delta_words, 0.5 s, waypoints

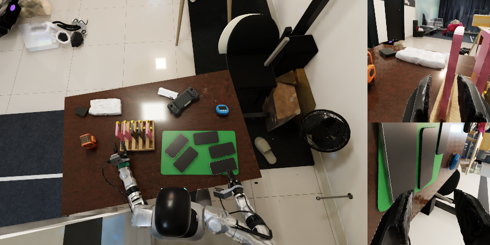R 221 1057 110, -20 52 83, -13 -86 50, 44. L -367 1047 270, -28 -13 95, 96 0 29, 31. Camera 1151, -1 94 35, 100 1 0

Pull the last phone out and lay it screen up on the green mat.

R right 1 down 2 near 2 tipnear 1 open 1 L right 3 down 2 near 7 ccw 3 open 9
